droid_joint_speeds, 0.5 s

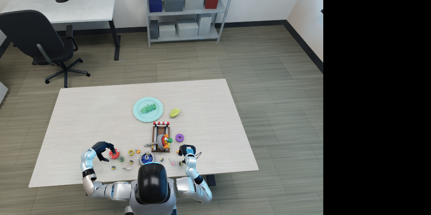R joints 3 -40 5 -47 -61 39 48, 203 -175 116, -15 58 -80, 99 12 -11, 33, tips -55 61 113, -52 101 120, -62 49 36. L joints -17 55 9 28 -2 -34 -51, 240 262 147, -34 -47 -81, 82 -57 -1, 46, tips 4 54 125, 5 109 132, 42 42 54. Camera -154 -32 1215, 56 -3 -83, -7 -100 -1

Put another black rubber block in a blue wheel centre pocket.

[0.18, 0.28, 0.14, 0.27, -0.15, 0.05, -0.45, 0.61, 0.000, 0.000, 0.000, 0.000, 0.000, 0.000, 0.000, 0.000, 0.000, 0.00, 0.00, 0.00, 0.00, 0.00, 0.00, 0.00, 0.46, 0.000, 0.000, 0.000, 0.000, 0.000, 0.000, 0.000, 0.000, 0.000]
